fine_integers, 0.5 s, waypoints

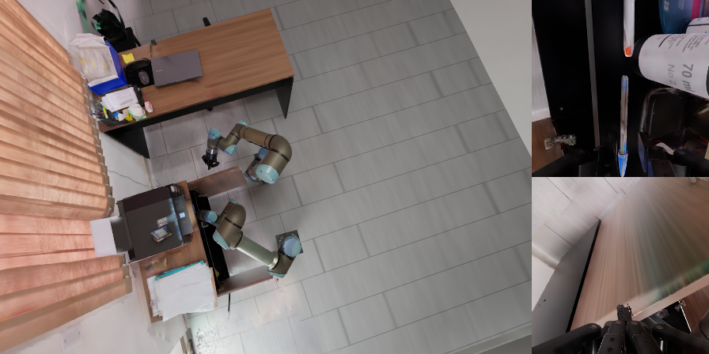R 402 -334 4, 37 41 -83, -74 67 0, 0. L 621 -81 -275, 52 -24 -82, 85 4 53, 24. Camera 129 156 1727, -5 -19 -98, -97 25 0
40151,-33420,381,-10493,23631,3175,0,62065,-8104,-27494,18315,17799,2908,2444

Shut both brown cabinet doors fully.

40162,-33428,401,-10478,23643,3177,1,59811,-8216,-25734,18307,17814,2860,920
